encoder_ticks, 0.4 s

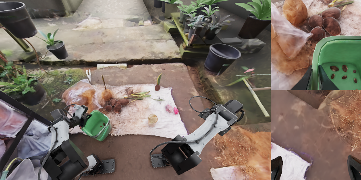R joints -63 74 74 -63 0 0, 138 -487 215, 21 -40 -89, -89 -46 0, 94. L joints 36 79 52 -43 49 61, 300 281 146, 62 -48 -62, -58 -81 5, 9. Camera -68 -32 842, 63 -4 -78, -9 -100 -3
1333,2891,2889,1330,2047,2050,94,2455,2949,2644,1554,2602,2743,9

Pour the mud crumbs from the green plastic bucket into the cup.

1333,2891,2889,1330,2047,2050,94,2325,2910,2716,1435,2465,2504,0
